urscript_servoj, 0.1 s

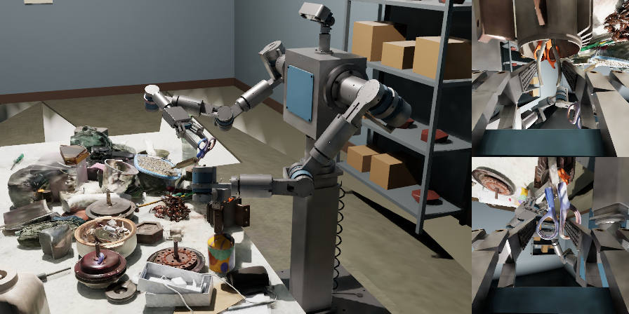R joints 150 -96 -49 -51 27 138 73, 426 -118 278, -33 85 -42, -91 -40 -8, 53. L joints -124 -101 106 -56 -71 101 -86, 375 -11 127, -47 -81 -34, 86 -51 3, 48. Camera 941 1680 909, -32 -88 -34, -94 34 0
servoj([2.6236, -1.6690, -0.8598, -0.8979, 0.4730, 2.4131, 1.2766]) # right
rq_move(111) # right
servoj([-2.1626, -1.7541, 1.8545, -0.9707, -1.2314, 1.7549, -1.4926]) # left
rq_move(123) # left

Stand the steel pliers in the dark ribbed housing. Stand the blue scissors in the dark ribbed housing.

rq_move(223) # right
servoj([-2.1674, -1.7532, 1.8560, -0.9301, -1.2243, 1.7410, -1.4662]) # left
rq_move(227) # left
